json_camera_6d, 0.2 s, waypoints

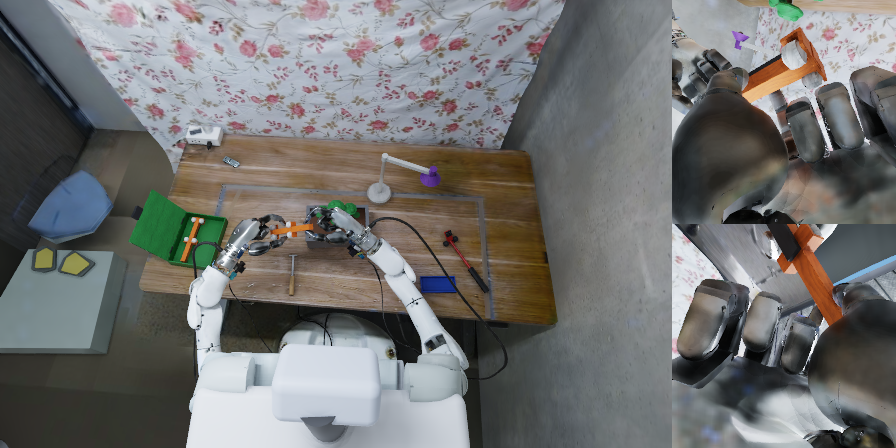R -84 10 1150, -90 16 -40, 20 98 -6, 14, tips 33 -147 241, 32 -170 241, 29 -143 144, 51 -139 138, 63 -149 117. L -157 20 1223, 87 -1 49, -13 -97 21, 29, tips -43 150 229, -42 188 228, -14 157 133, 6 159 130, 24 168 117. Camera 1392, -1 -46 -89
{"right": {"position": [-0.084, 0.010, 1.150], "rotation": [-0.383, 0.132, 0.914, 0.196, 0.979, -0.059], "gripper": 0.014, "thumb": [0.033, -0.147, 0.241], "index": [0.032, -0.170, 0.241], "middle": [0.029, -0.143, 0.144], "ring": [0.051, -0.139, 0.138], "little": [0.063, -0.149, 0.117]}, "left": {"position": [-0.157, 0.020, 1.223], "rotation": [-0.471, 0.245, 0.848, -0.131, -0.969, 0.208], "gripper": 0.029, "thumb": [-0.043, 0.150, 0.229], "index": [-0.042, 0.188, 0.228], "middle": [-0.014, 0.157, 0.133], "ring": [0.006, 0.159, 0.130], "little": [0.024, 0.168, 0.117]}}

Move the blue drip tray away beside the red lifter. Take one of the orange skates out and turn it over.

{"right": {"position": [-0.084, 0.010, 1.150], "rotation": [-0.383, 0.132, 0.914, 0.195, 0.979, -0.060], "gripper": 0.000, "thumb": [0.033, -0.147, 0.241], "index": [0.032, -0.170, 0.241], "middle": [0.029, -0.143, 0.144], "ring": [0.051, -0.139, 0.138], "little": [0.063, -0.149, 0.117]}, "left": {"position": [-0.172, 0.020, 1.214], "rotation": [-0.470, 0.245, 0.848, -0.130, -0.969, 0.208], "gripper": 0.032, "thumb": [-0.043, 0.150, 0.229], "index": [-0.041, 0.187, 0.228], "middle": [-0.014, 0.157, 0.133], "ring": [0.006, 0.159, 0.130], "little": [0.024, 0.168, 0.117]}}
